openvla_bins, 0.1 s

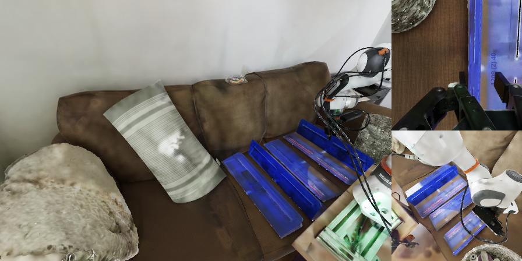R 877 43 1223, 13 92 37, -91 26 -33, 41. Camera 883, 5 -80 -59

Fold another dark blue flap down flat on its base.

128 128 128 128 128 128 2
